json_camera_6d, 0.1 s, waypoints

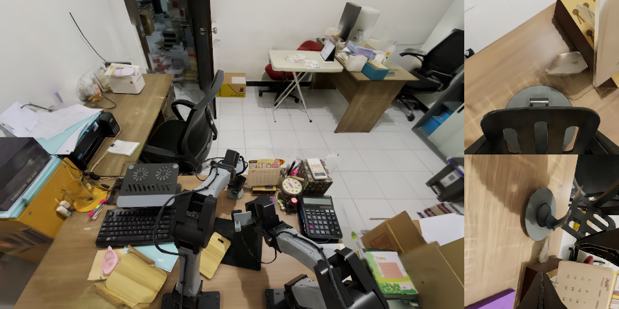R 69 220 825, -34 -16 93, -20 -95 -24, 0. L 20 134 911, 24 30 92, 86 38 -35, 58. Camera 849, 1 -68 -74
{"right": {"position": [0.069, 0.220, 0.825], "rotation": [-0.919, 0.266, -0.290, -0.200, -0.950, -0.238], "gripper": 0.000}, "left": {"position": [0.020, 0.134, 0.911], "rotation": [0.455, -0.876, 0.164, 0.857, 0.380, -0.348], "gripper": 0.058}}

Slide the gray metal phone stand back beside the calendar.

{"right": {"position": [0.069, 0.220, 0.825], "rotation": [-0.917, 0.267, -0.295, -0.199, -0.950, -0.240], "gripper": 0.000}, "left": {"position": [0.015, 0.123, 0.911], "rotation": [0.397, -0.899, 0.183, 0.893, 0.333, -0.304], "gripper": 0.018}}
